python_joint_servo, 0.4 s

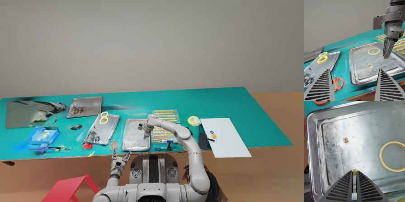R joints 0 -9 -94 -67 47 -61 44, 543 85 38, 1 26 -97, 98 -21 -5, 9. L joints 168 44 -23 -166 -26 20 34, 360 259 165, 93 0 -38, -12 -95 -29, 119. Camera -109 -16 1240, 70 1 -71, -1 -100 -3
right.servo_j([-0.004, -0.149, -1.644, -1.168, 0.820, -1.072, 0.764])
right.gripper.move(0.009)
left.servo_j([2.932, 0.767, -0.405, -2.889, -0.455, 0.353, 0.588])
left.gripper.move(0.119)

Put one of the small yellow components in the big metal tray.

right.servo_j([-0.015, -0.142, -1.645, -1.163, 0.821, -1.078, 0.749])
right.gripper.move(0.032)
